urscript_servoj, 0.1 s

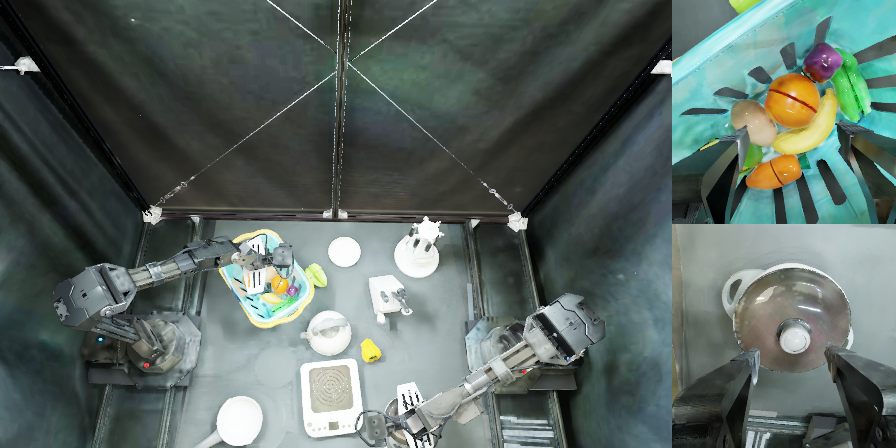R joints 30 0 25 0 63 20, -174 -187 110, 0 1 -100, 98 20 1, 50. L joints 38 -6 37 -13 41 39, 189 182 94, 5 -34 -94, -99 -12 -1, 68. Camera -225 18 1247, 45 -2 -89, 1 -100 2
servoj([0.5314, -0.0013, 0.4323, -0.0050, 1.1027, 0.3537]) # right
rq_move(68) # right
servoj([0.6644, -0.1001, 0.6526, -0.2286, 0.7164, 0.6842]) # left
rq_move(0) # left

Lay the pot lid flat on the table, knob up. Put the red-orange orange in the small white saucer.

servoj([0.5261, 0.0397, 0.4798, -0.0044, 1.0269, 0.3506]) # right
rq_move(73) # right
servoj([0.6260, 0.0316, 0.6756, -0.2603, 0.5748, 0.6964]) # left
